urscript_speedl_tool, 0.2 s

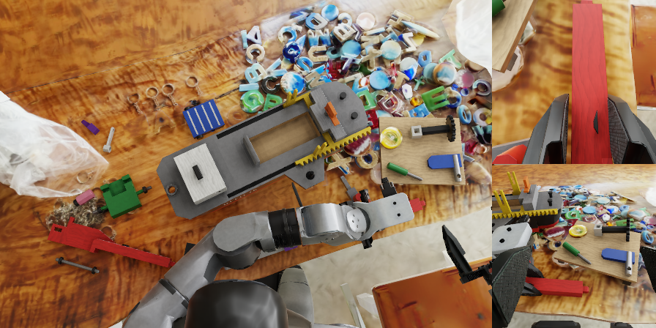R 353 681 64, -34 25 91, 94 3 34, 82. L 262 829 92, 63 76 18, 28 0 -96, 23. Camera 846, 0 97 23, 100 0 0

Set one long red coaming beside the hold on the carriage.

speedl(in_tool([0.000, 0.000, 0.000, 0.00, 0.00, 0.00]), a=5) # right
rq_move(0) # right
speedl(in_tool([0.022, -0.001, -0.031, 0.00, 0.00, 0.00]), a=5) # left
rq_move(255) # left
